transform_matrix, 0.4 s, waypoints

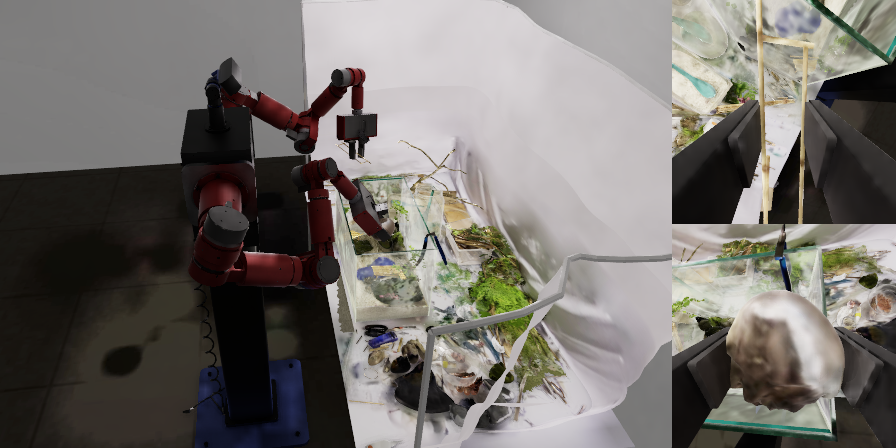R 446 -172 326, 58 9 -81, -1 -99 -11, 62. L 454 318 310, -4 -29 -96, -89 -43 17, 27. Camera 119 -1553 1308, 11 82 -56, 99 -14 0
right matrix: 0.817 -0.006 0.576 0.446 -0.071 -0.993 0.090 -0.172 0.572 -0.114 -0.812 0.326; gripper: 0.062
left matrix: 0.457 -0.888 -0.043 0.454 -0.857 -0.427 -0.290 0.318 0.240 0.170 -0.956 0.310; gripper: 0.027

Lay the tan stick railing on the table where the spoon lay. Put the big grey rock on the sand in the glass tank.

right matrix: 0.890 0.040 0.454 0.441 -0.026 -0.990 0.139 -0.073 0.455 -0.136 -0.880 0.272; gripper: 0.057
left matrix: 0.339 -0.939 -0.064 0.433 -0.915 -0.313 -0.255 0.407 0.219 0.145 -0.965 0.232; gripper: 0.024
